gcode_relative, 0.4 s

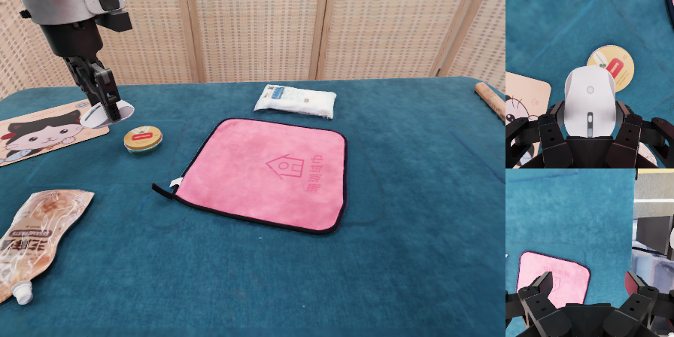R 340 -238 329, 3 1 -100, -100 0 -3, 85. L 559 288 95, 0 1 -100, -64 -77 0, 57. Camera 108 -9 353, 74 3 -67, 2 -100 -2

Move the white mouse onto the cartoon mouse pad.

T2 G91 G1 X33.9 Y101.5 Z-0.6 A0.0 B0.0 C0.0 S17.3
